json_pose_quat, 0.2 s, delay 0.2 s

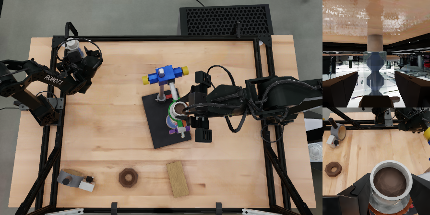R -33 -52 340, 5 77 -63, 100 -3 4, 38. L 281 359 63, 88 32 -34, -34 94 1, 58. Camera -160 -3 949, 21 1 -98, 0 -100 -1
{"right": {"position": [-0.033, -0.052, 0.340], "rotation": [0.286, -0.643, -0.634, -0.320], "gripper": 0.038}, "left": {"position": [0.281, 0.359, 0.063], "rotation": [0.565, -0.140, 0.807, 0.102], "gripper": 0.058}}

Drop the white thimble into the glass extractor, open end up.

{"right": {"position": [-0.032, -0.052, 0.335], "gripper": 0.000}, "left": {"rotation": [0.565, -0.141, 0.806, 0.101], "gripper": 0.059}}
